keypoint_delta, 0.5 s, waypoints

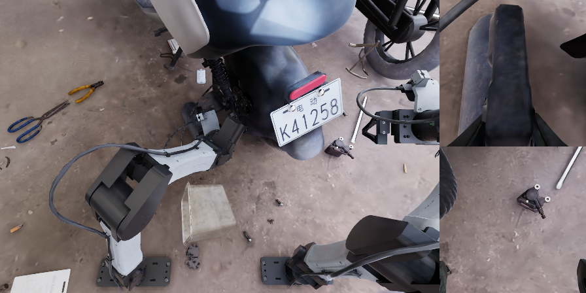R 397 400 280, -1 87 49, 100 1 1, 98. L -31 624 433, -24 55 80, 92 -12 37, 33. Camera 710, 1 86 51, 100 -1 0

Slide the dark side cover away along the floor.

R500500500 L450495490493505492533499512
